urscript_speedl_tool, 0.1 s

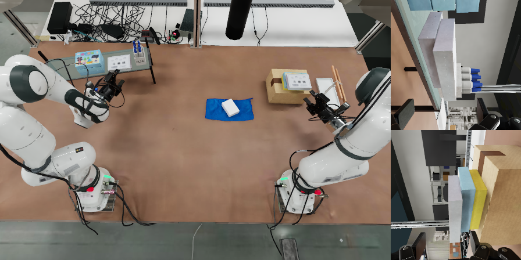R 638 962 638, -48 5 87, 2 100 -5, 67. L -397 962 760, 43 0 90, 0 -100 0, 89. Camera 1159, 2 91 40, 100 -2 0

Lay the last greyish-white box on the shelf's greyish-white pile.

speedl(in_tool([-0.001, 0.020, -0.001, 0.07, 0.05, 0.04]), a=5) # right
rq_move(60) # right
speedl(in_tool([0.006, 0.000, -0.004, 0.00, 0.00, 0.00]), a=5) # left
rq_move(0) # left
